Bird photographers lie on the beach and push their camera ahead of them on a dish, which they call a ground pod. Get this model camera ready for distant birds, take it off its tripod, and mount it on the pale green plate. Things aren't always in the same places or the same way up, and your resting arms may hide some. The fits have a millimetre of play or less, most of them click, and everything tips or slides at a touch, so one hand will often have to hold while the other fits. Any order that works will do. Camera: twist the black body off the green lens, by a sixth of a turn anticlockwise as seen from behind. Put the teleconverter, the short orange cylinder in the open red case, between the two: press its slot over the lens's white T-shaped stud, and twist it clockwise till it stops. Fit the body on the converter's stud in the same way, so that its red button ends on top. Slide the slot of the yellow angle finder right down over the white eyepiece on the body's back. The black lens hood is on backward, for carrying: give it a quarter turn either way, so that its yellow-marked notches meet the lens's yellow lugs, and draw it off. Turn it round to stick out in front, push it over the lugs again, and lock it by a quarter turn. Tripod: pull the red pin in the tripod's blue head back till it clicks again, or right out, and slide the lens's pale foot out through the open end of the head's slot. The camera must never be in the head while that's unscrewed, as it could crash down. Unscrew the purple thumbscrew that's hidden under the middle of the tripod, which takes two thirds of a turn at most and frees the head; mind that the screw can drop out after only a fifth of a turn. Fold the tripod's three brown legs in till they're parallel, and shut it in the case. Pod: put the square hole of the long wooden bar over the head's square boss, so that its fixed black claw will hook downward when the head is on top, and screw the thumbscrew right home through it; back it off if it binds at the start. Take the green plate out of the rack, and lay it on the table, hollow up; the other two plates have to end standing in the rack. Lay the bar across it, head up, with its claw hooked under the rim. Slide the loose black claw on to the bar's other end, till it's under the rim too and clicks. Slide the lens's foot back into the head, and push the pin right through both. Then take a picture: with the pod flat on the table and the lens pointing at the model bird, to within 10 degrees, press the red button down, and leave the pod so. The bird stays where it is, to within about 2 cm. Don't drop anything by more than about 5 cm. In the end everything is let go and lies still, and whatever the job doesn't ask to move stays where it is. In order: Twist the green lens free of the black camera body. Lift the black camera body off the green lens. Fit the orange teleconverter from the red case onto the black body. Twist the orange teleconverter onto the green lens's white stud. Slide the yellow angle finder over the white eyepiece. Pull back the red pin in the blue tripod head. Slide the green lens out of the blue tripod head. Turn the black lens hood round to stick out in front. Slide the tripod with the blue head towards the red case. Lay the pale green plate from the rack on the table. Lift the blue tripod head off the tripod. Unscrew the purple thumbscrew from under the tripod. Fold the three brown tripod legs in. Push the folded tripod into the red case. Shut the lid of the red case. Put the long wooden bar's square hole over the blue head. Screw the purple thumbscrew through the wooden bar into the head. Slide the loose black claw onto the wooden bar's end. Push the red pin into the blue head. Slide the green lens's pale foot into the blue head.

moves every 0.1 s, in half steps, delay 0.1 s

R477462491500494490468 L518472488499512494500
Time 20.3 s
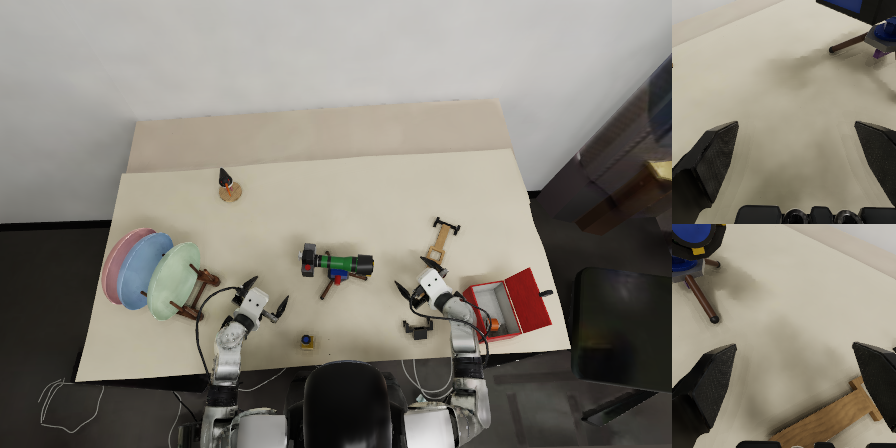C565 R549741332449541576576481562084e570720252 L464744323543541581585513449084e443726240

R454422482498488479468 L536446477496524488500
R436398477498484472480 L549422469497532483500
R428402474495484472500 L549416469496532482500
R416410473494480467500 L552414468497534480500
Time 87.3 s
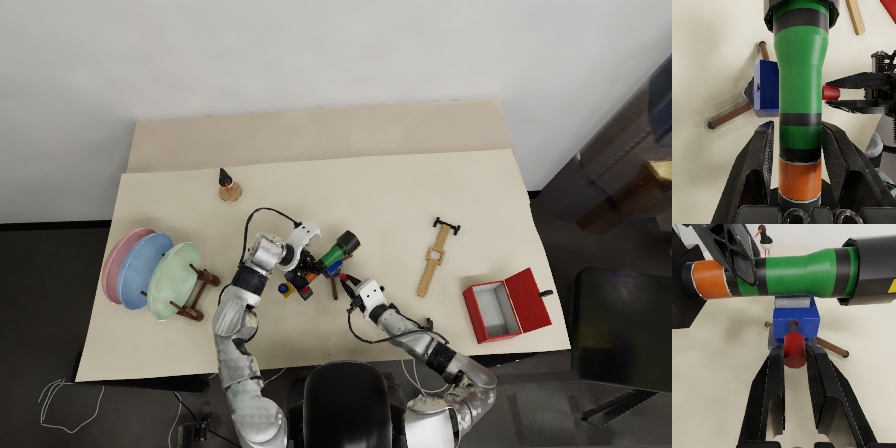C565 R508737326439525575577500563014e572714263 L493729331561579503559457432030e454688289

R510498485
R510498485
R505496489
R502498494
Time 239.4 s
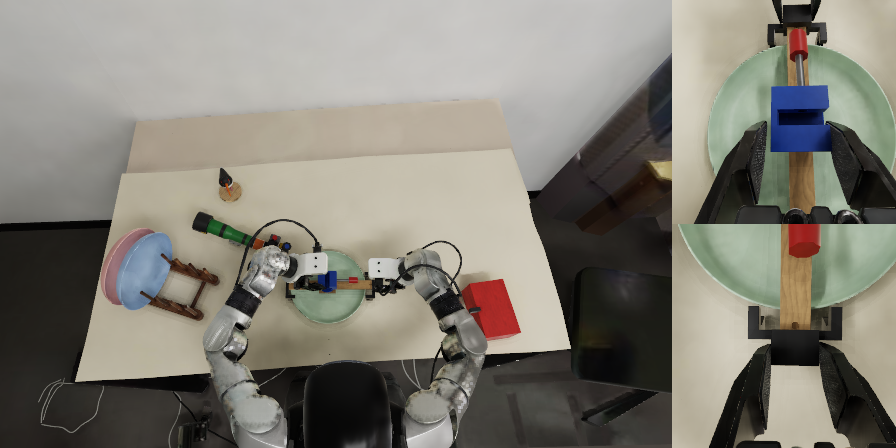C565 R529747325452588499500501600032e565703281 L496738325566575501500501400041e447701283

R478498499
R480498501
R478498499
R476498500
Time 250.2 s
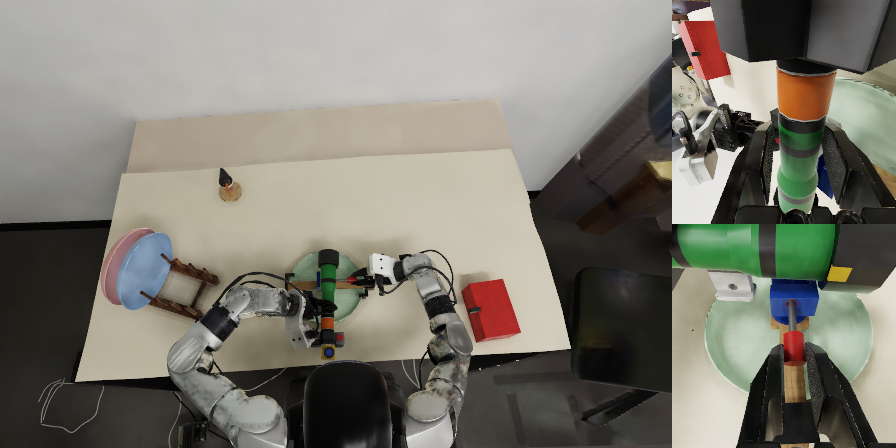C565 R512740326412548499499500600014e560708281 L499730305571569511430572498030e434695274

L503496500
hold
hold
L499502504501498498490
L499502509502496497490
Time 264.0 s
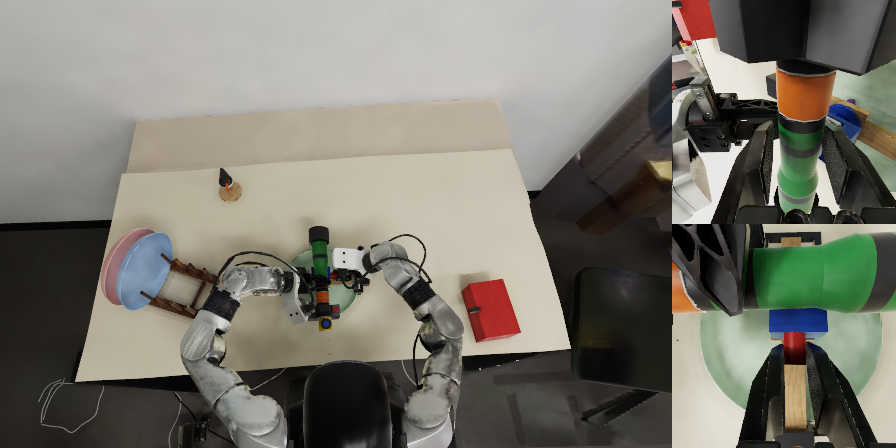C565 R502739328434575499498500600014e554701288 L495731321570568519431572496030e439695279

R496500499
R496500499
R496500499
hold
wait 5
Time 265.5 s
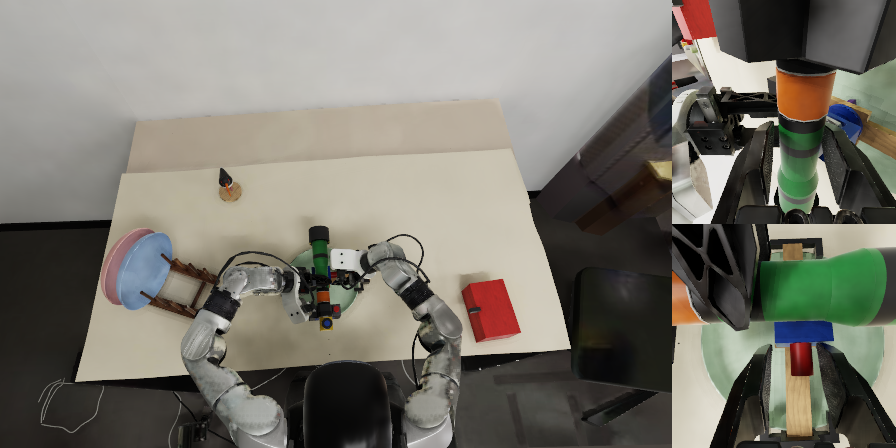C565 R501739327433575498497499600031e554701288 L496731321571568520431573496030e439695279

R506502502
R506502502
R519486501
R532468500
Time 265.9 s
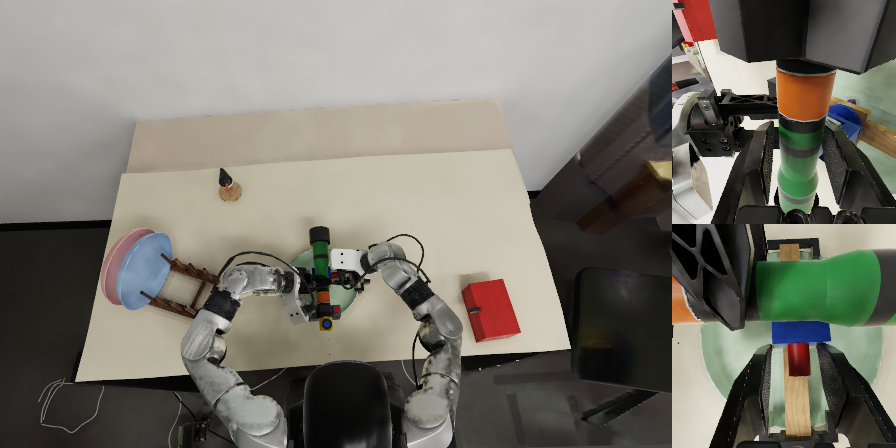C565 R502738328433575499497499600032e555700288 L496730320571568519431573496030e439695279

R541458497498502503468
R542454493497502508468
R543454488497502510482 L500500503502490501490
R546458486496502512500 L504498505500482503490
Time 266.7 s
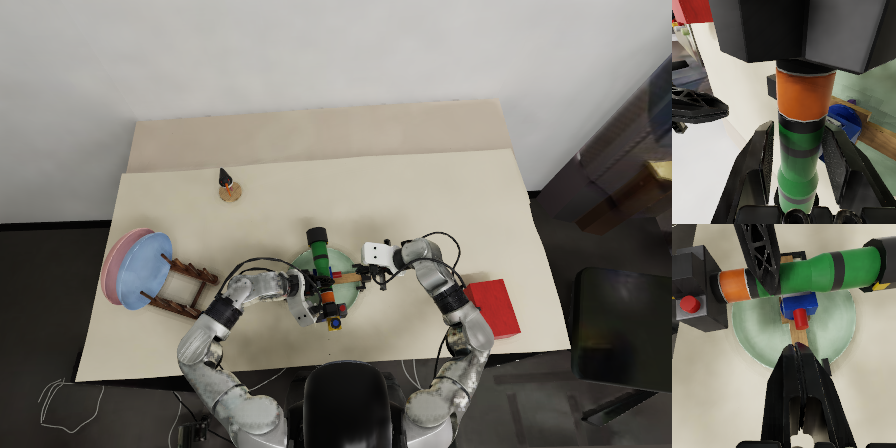C565 R517724325426568501501500600000e568696282 L498731321567569529432572485030e437696277

R536458474500502514500 L510496514502466501490
R534460473500504514500 L508496513503464502490
R528462471498504513500 L508496513504464501490
R524466473498504513500 L508496513504466501490
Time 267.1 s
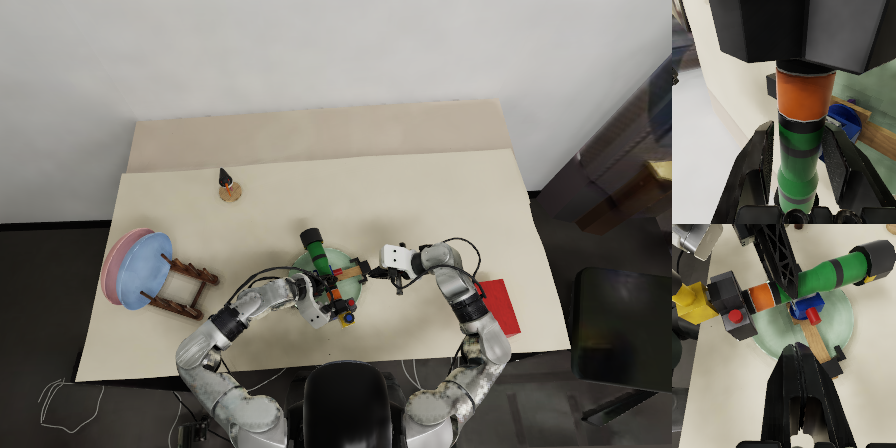C565 R523717320421562503503500600000e574694277 L500730321560569541437572471030e437698275

R514478483497502510500 L504496512506476502490
R509486487497502508500 L501496516505476503490
R508490486497502508500 L502496514505474503490
R504500488498504506500 L505498513505470503490
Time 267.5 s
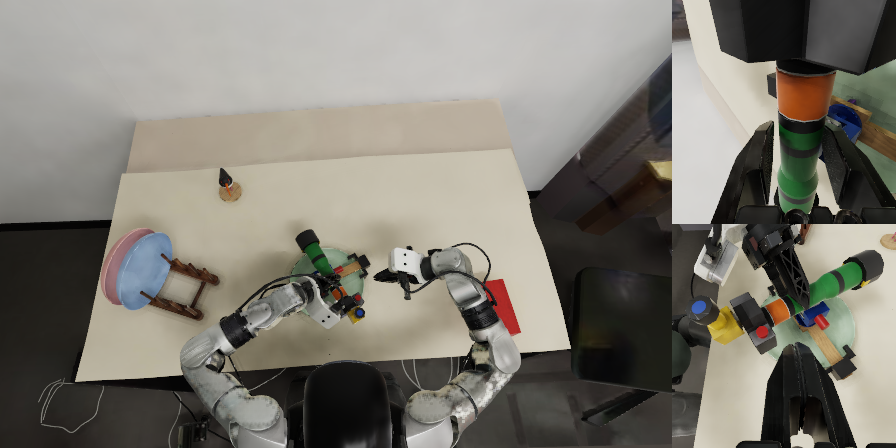C565 R524713317418558502503501600000e577694274 L502730323553569549442572462030e438701276

R496508492 L504500512505472503490
R497508498 L499500512505482503490
R496510499 L496500509505486503490
R496512502 L496500509507488505490
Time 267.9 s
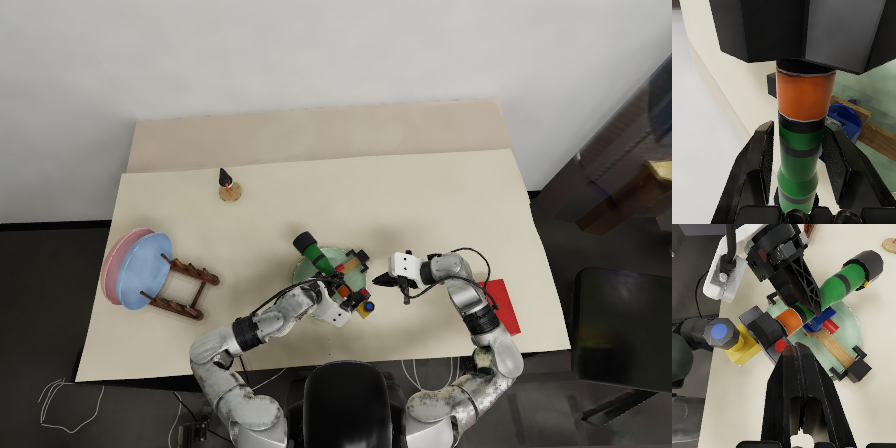C565 R523714316417556503504500600000e577695272 L503730324547570555447571455030e441704278

R494516501 L500498507506486502490
R494518501 L500498507505486503490
R500516500 L500498510505482503490
R504512501 L502498511507480505490
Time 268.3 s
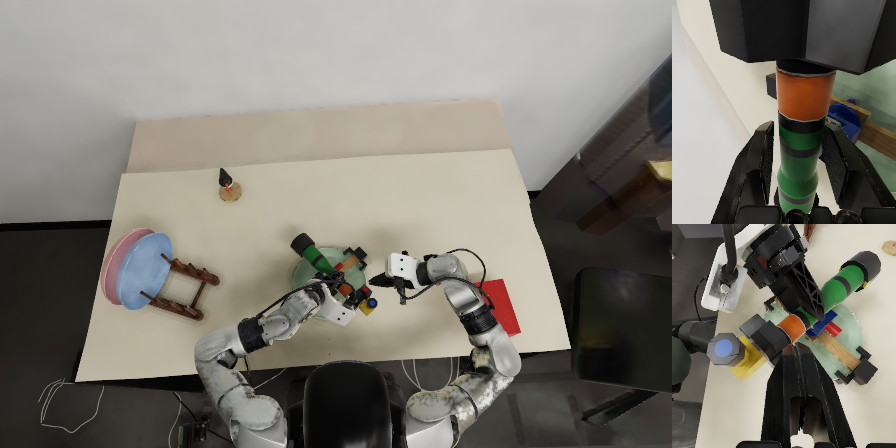C565 R521715316417555503504501600000e577695273 L504731324542570558450571450030e443705278

R506510502 L500496510508484503490
R506508502 L497496508508492503490
R506508502 L495496507508496503490
R506506502 L497496505505498503490
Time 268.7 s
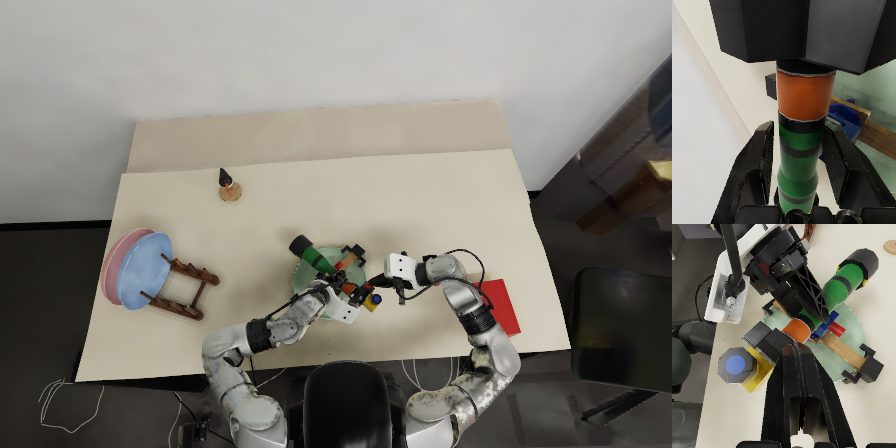C565 R521716316417555503504501600000e577696273 L504731325538570561453571448030e445706280

R506504502 L497496505505500503490
R503502502 L498496503505500503490
L498496503506500502490
L498496503
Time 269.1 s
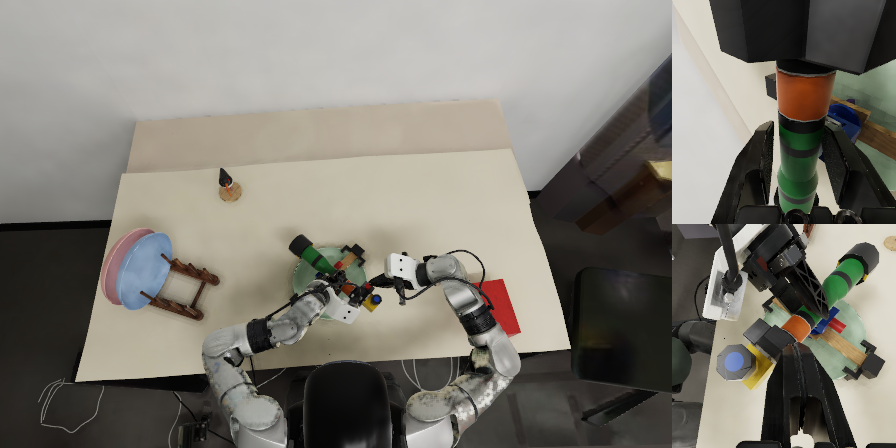C565 R521716316417556503505502600000e577696273 L504730325537569562452571448030e445706280

hold
hold
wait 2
R500514503502496504500 L499500502
R501524506504494508500 L499502502
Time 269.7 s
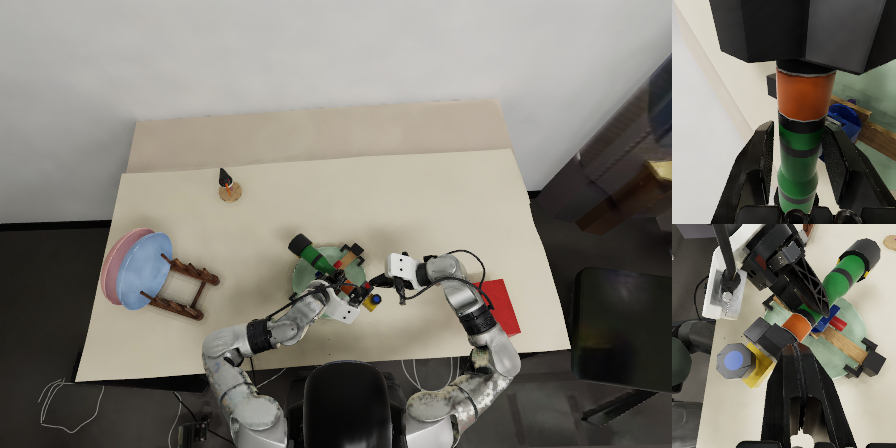C565 R522717317417556503505502600000e576697273 L504730325537569563452572449030e445706280

R499522504504494508500
R499518502503494507500
R497518500502496504500
R496518499
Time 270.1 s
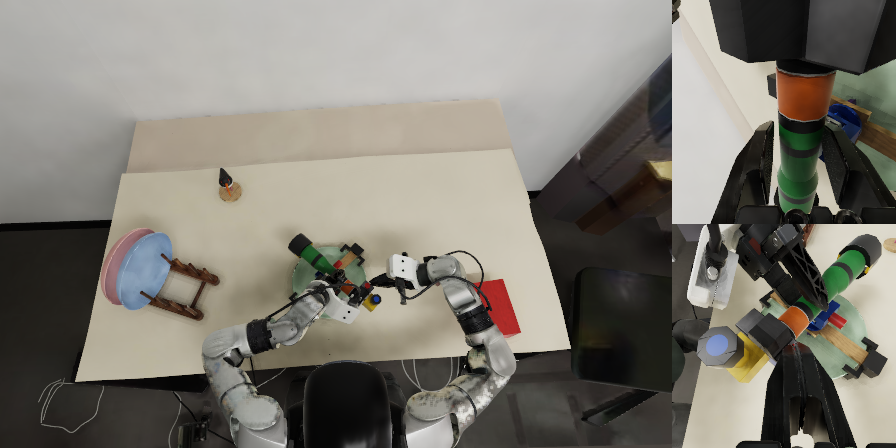C565 R522721317415552502503500600000e576699272 L504730325537568563453572449030e445706279

R496516499
R496516499
R497512498
R497512498
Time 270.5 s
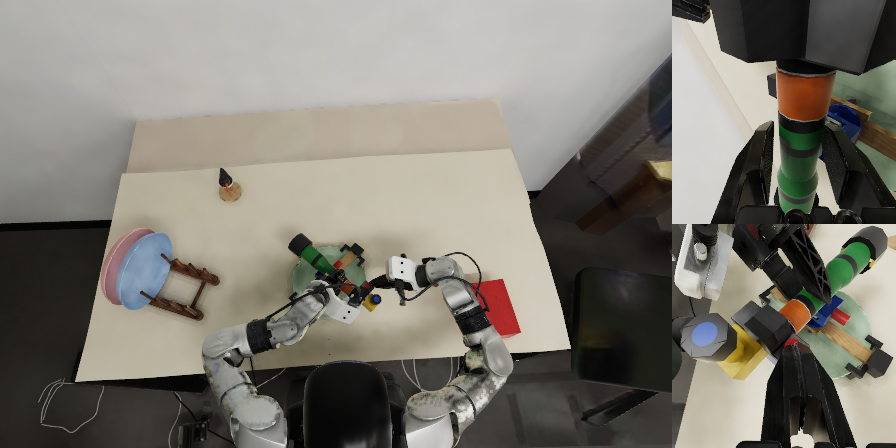C565 R522724318415552502502500600000e575701272 L504730325537569563453572449030e445706279

R495514497
R495510497
R494506498
R495504497
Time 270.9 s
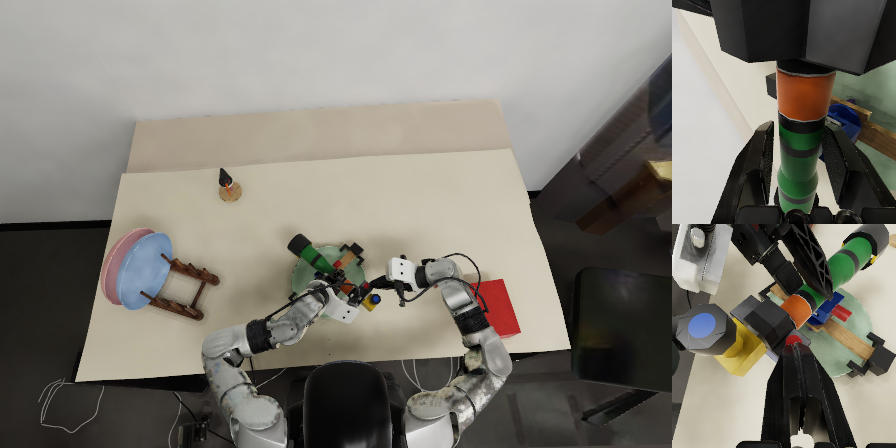C565 R522725318415552502502500600000e575701272 L503731325537569563453572449030e445706279

R495504497
R495504497
R495504497
R495504497
R495502497
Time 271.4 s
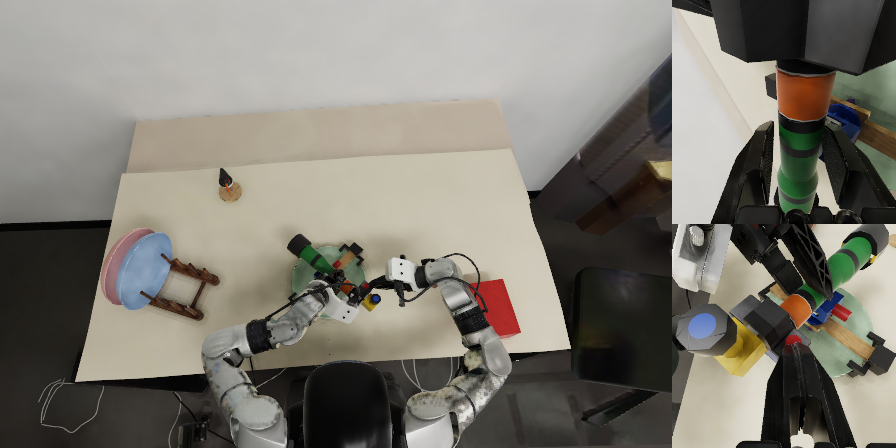C565 R522725318415552502502499600000e575701272 L503731325536569563452571449030e445706279

R498502496
R498502496
R498502496
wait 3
R498504499 L503500500
R498508499
R498508499
R500508497
R500508497
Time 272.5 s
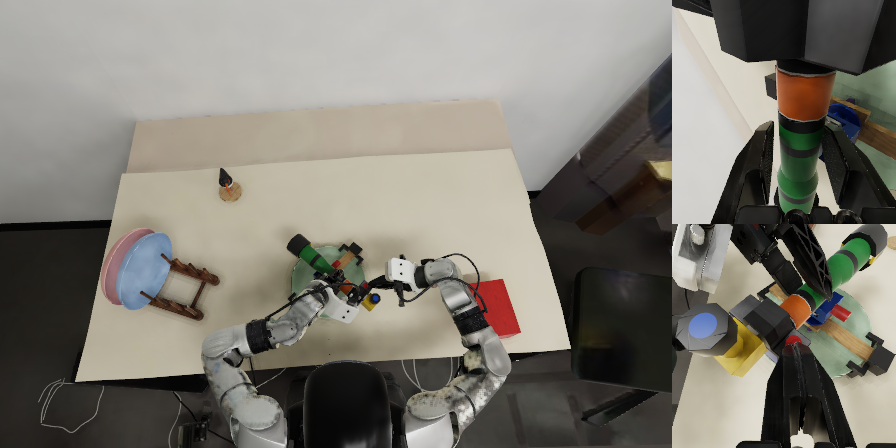C565 R521725318414552503502498600000e575702272 L503731325536569563453571448030e445706279

R500506497
R500506497
R500506497
R500506497
R500506497
R500506497
R500506497
R500506497
R500506497
R500506497
R500494497
R500482497
R502472497
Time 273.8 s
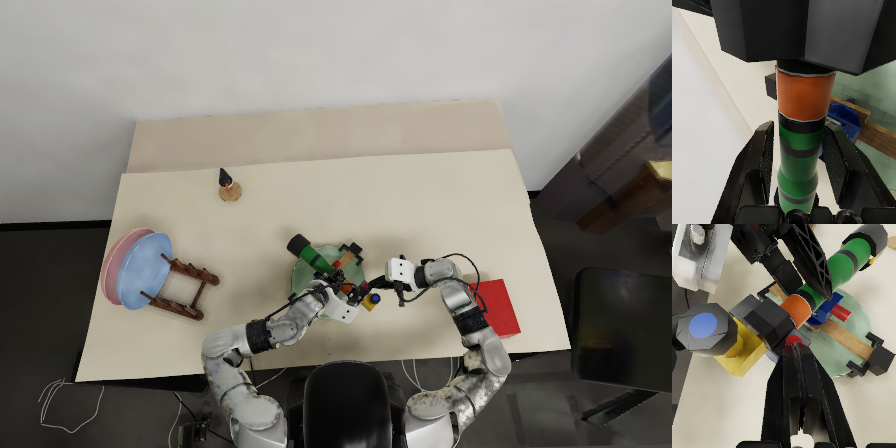C565 R522725318415553503503499600000e575701272 L503731325536569563453572449030e445706279

R504462498 L499500502
R518450498 L497500500499500502519
R535446503 L494502501498498503519
R551444504 L493502500498498503516
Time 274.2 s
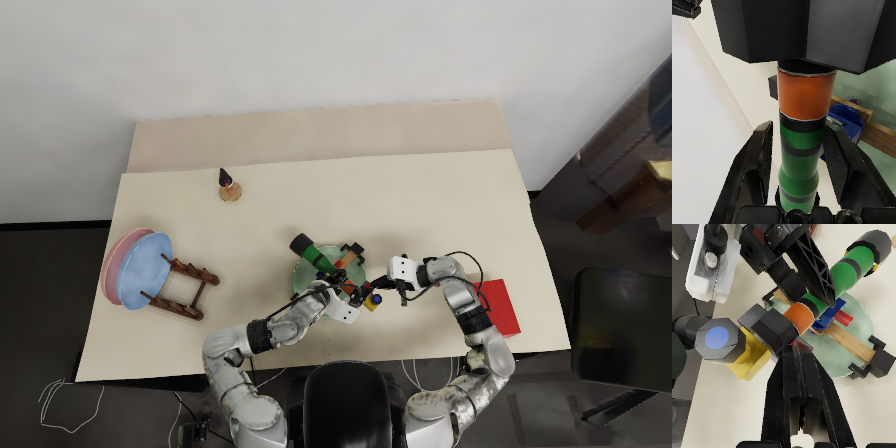C565 R524720316415553500501501600000e576698272 L505729326539566564453574452046e445706280

R555444505 L490510497495496504500
R538456505504500505500 L490510497495498504500
R518470506504500505500 L491510499
R505480506 L488494486
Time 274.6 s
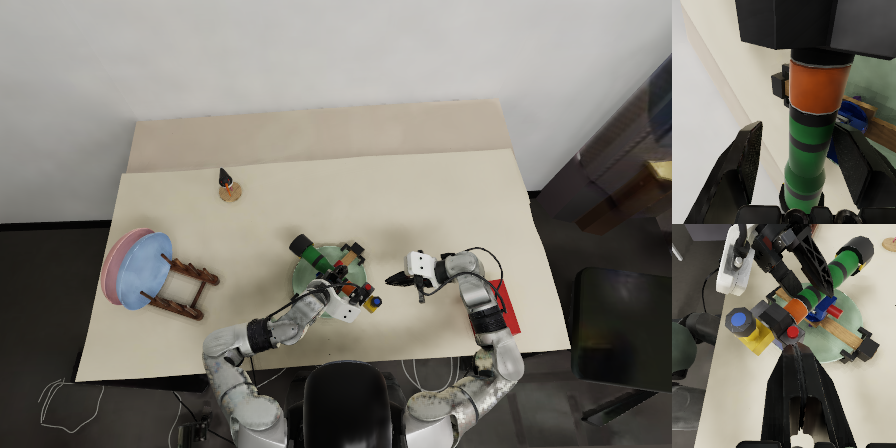C565 R531715317415553500501502600000e578695271 L504729326538567564453573451048e445706280

R504484505 L482482473
R504484505 L479466463
R504484505 L485464465
R502488504e506482499 L489470475
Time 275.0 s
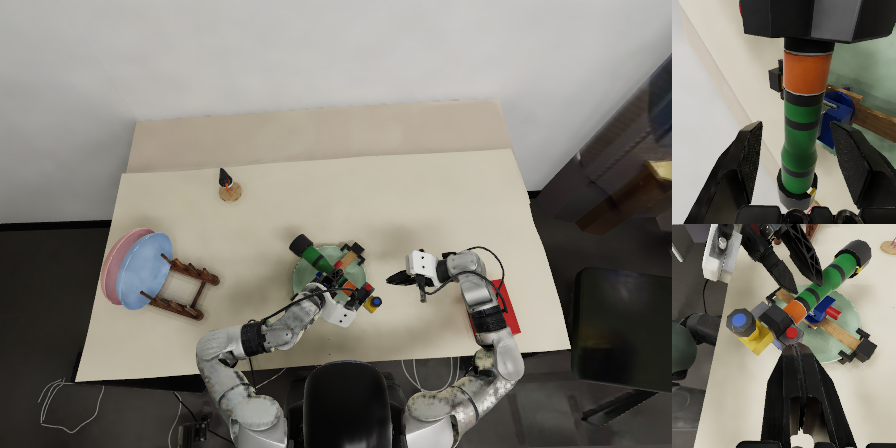C565 R531714317415552501501501600000e578695271 L501725321536569563452572450048e443704279

R502492504e506482499 L494474481
L493476485
R500504500 L495478487
L494482488
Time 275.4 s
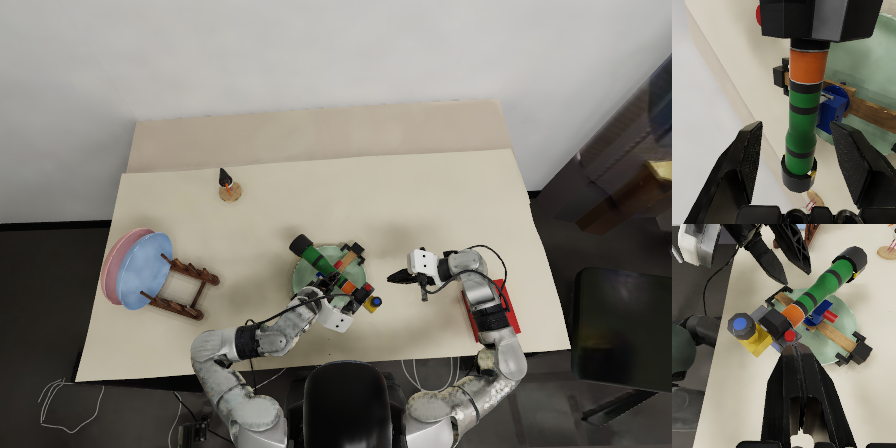C565 R531713317414552501501500600000e578693271 L499720319537568563452572450048e441702278

L495486489
L494488491
L496488492
L496488492
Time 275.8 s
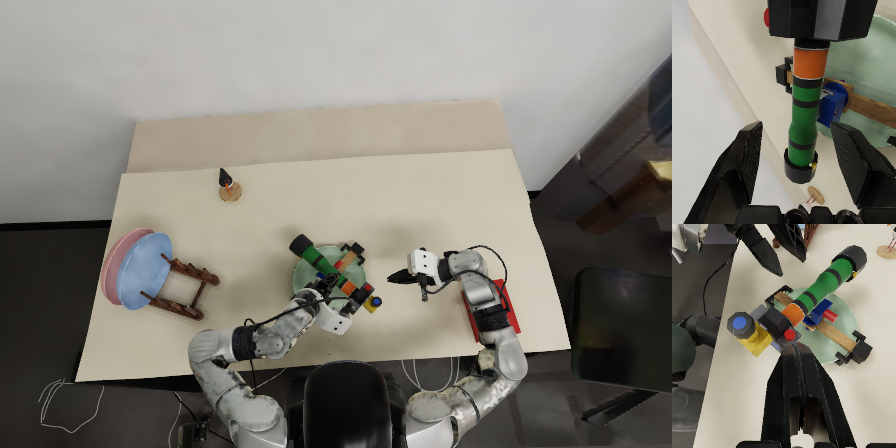C565 R531713317414552501501500600000e579693271 L499718317537568563452572450048e440701278

L496492495
L498498499
L498502499
hold
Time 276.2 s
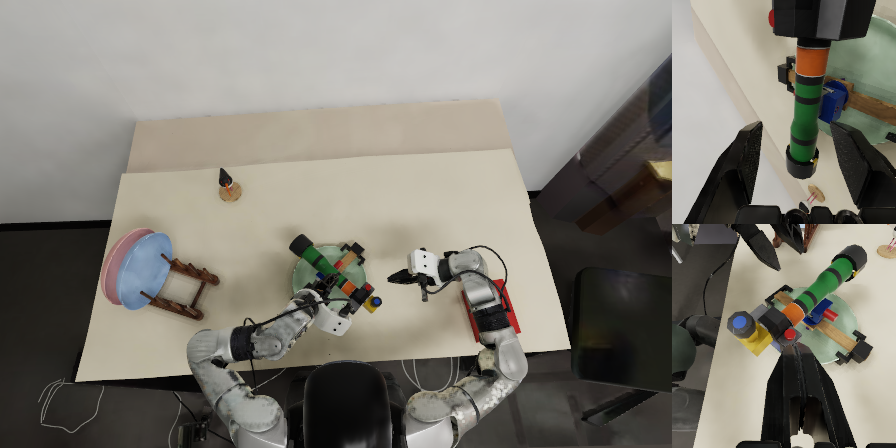C565 R531713317414552501501500600000e579693271 L498716316537568563453572450048e440700278

hold
R500500500500500500530
R500500500500500500530
R500500500500500500521
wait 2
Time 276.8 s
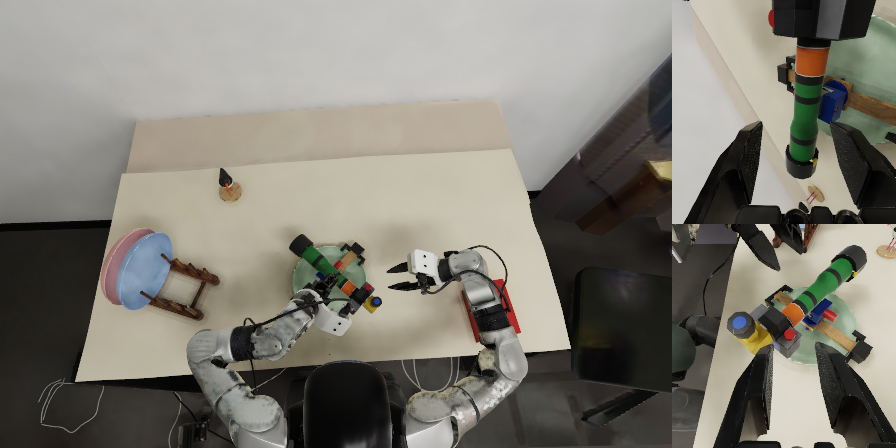C565 R531713317414552501501500600029e579693271 L498716316537568563453572450048e440700278

hold
hold
hold
hold
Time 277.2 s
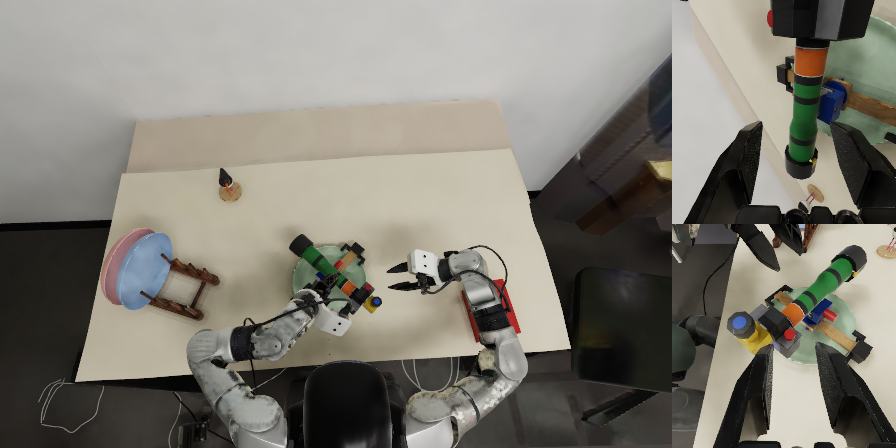C565 R531713317414552501501500600029e579693271 L498717316537568563452572449048e440700278

hold
hold
hold
hold
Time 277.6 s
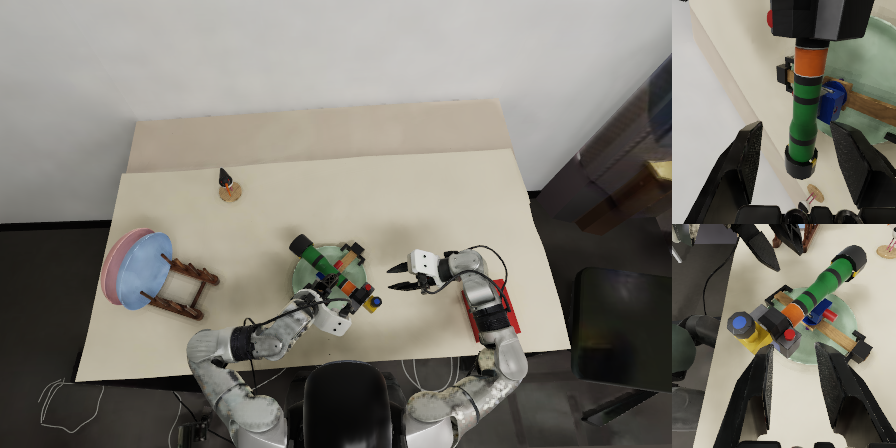C565 R531713317414552501501500600029e579693271 L498717316537569563452572449048e440700278

hold
hold
hold
hold
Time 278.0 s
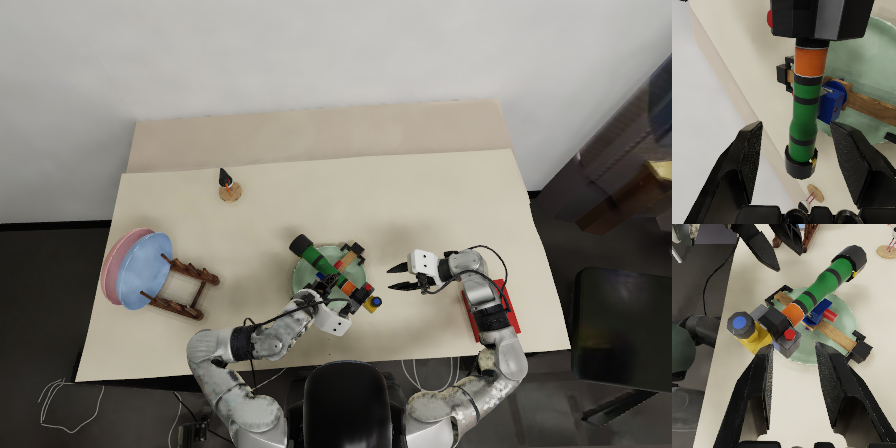C565 R531713317414552501501500600029e579693271 L498717316537569563452572449048e440700278

done
